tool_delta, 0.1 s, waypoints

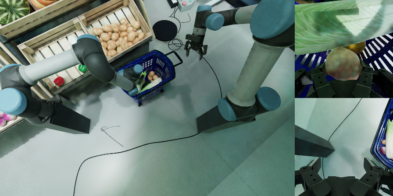R 316 857 592, -1 86 -52, -76 33 56, 85. L -150 1293 615, -30 95 6, -37 -5 -93, 56. Camera 1475, 0 94 33, 100 0 0

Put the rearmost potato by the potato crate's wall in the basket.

R500500500500499501501 L502499512499499501461
